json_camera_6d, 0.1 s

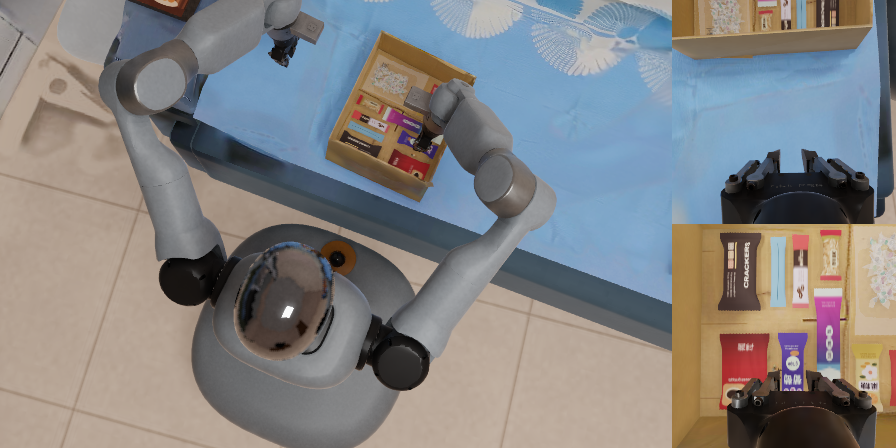R 206 -200 1785, -13 18 97, 43 -88 22, 31. L -112 -382 1674, 0 17 98, -42 89 -16, 26. Camera 1737, 0 -19 -98
{"right": {"position": [0.206, -0.200, 1.785], "rotation": [-0.894, -0.447, -0.038, 0.429, -0.875, 0.225], "gripper": 0.031}, "left": {"position": [-0.112, -0.382, 1.674], "rotation": [0.906, 0.416, -0.076, -0.423, 0.893, -0.156], "gripper": 0.026}}

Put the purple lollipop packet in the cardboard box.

{"right": {"position": [0.206, -0.197, 1.795], "rotation": [-0.894, -0.446, -0.030, 0.429, -0.875, 0.225], "gripper": 0.043}, "left": {"position": [-0.112, -0.382, 1.674], "rotation": [0.906, 0.416, -0.075, -0.423, 0.893, -0.157], "gripper": 0.026}}
